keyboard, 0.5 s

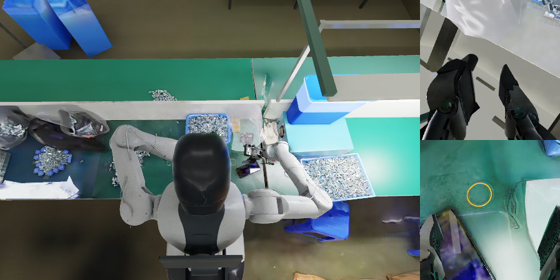R 213 1200 379, -76 64 12, 15 -1 99, 97. L 31 1077 472, 59 44 68, -80 46 39, 19. Camera 1319, 0 93 37, 100 0 0

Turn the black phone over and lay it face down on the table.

R> d7 f29 s42 i1 q17 l11 x1
